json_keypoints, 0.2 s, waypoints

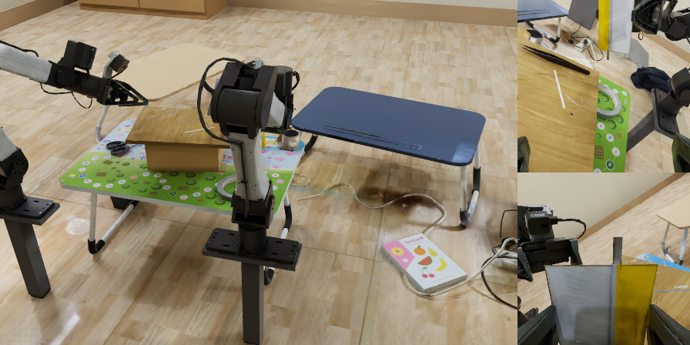R 293 -157 526, 37 93 -3, 82 -34 -46, 60. L 261 70 502, 11 -96 -25, -87 -21 44, 94. Camera -837 -553 1037, 82 22 -53, 26 -97 0
{"right": {"points": [249.0, -268.0, 529.9, 260.6, -142.9, 544.4, 326.0, -170.2, 507.6]}, "left": {"points": [247.7, 185.2, 531.8, 210.9, 57.7, 526.5, 310.3, 81.8, 476.9]}}

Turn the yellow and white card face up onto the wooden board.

{"right": {"points": [247.2, -236.5, 538.4, 249.7, -112.3, 556.3, 314.3, -131.1, 526.1]}, "left": {"points": [253.6, 169.8, 524.5, 206.2, 45.9, 526.6, 308.3, 57.9, 478.6]}}
